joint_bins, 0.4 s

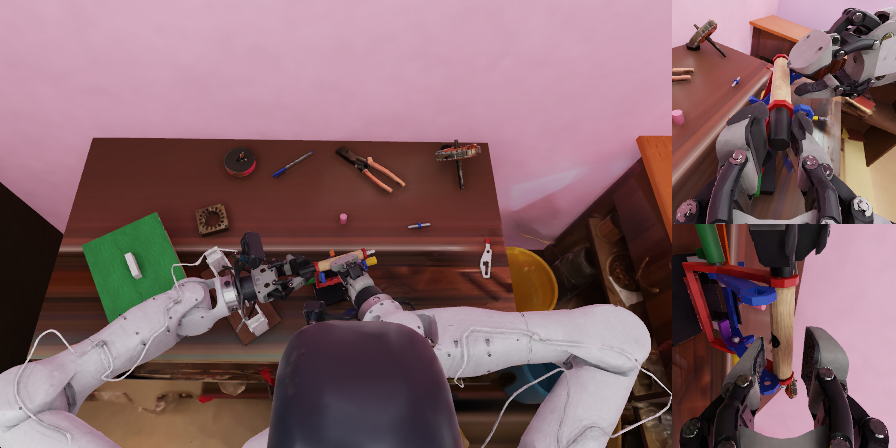R joints 13 -49 -15 -132 -67 0 63, 428 -14 206, 76 40 -51, 48 17 86, 32. L joints 18 -31 5 -101 16 -30 23, 425 60 194, 31 -95 2, -92 -29 27, 18. Camera 78 14 1111, 45 -2 -90, -1 -100 1

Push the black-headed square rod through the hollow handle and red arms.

145 150 142 124 167 102 121 36 126 126 129 134 107 118 117 0
